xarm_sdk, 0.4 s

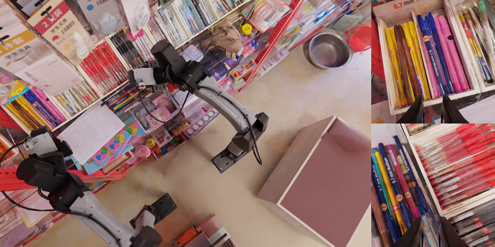R 417 -52 85, 56 59 -58, 83 -37 42, 17. L 426 299 96, 93 -6 -37, -15 -97 -21, 18. Camera 62 7 802, 18 -13 -98, -59 -81 0
right.set_servo_cartesian([416.5, -51.7, 85.0, 143.8, -44.4, 92.9])
right.set_gripper_position(146)
left.set_servo_cartesian([425.8, 299.2, 96.5, -150.4, -65.1, -36.0])
left.set_gripper_position(154)

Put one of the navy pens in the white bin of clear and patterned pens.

right.set_servo_cartesian([407.6, -7.9, 65.6, 147.9, -38.1, 106.1])
right.set_gripper_position(147)
left.set_gripper_position(148)
